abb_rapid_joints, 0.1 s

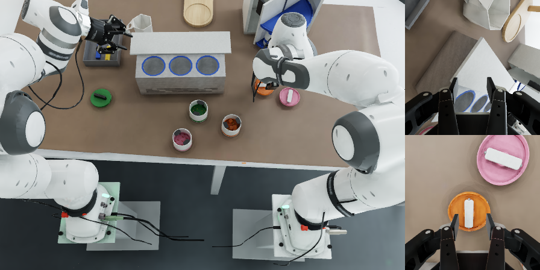R joints 11 -3 6 -138 1 136 101, 461 -252 61, 1 0 -100, -99 -11 -2, 46. L joints 1 -11 -5 -137 -58 131 -9, 530 281 173, 28 -63 -73, 62 -46 64, 48. Camera -187 -27 1094, 37 1 -93, 6 -100 1
T_ROB_R: MoveAbsJ [11.2,-3.0,6.0,-138.3,1.2,135.9,101.1], vmax, fine, tool0;
T_ROB_R: g_MoveTo 46.2;
T_ROB_L: MoveAbsJ [0.5,-11.1,-5.0,-136.8,-57.6,131.4,-8.9], vmax, fine, tool0;
T_ROB_L: g_MoveTo 48.2;

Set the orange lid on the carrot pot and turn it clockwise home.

T_ROB_R: MoveAbsJ [11.3,1.2,6.2,-137.0,0.6,137.9,101.9], vmax, fine, tool0;
T_ROB_R: g_MoveTo 46.0;
T_ROB_L: MoveAbsJ [-2.1,-14.9,-3.7,-140.9,-74.4,120.4,-19.9], vmax, fine, tool0;
T_ROB_L: g_MoveTo 47.8;
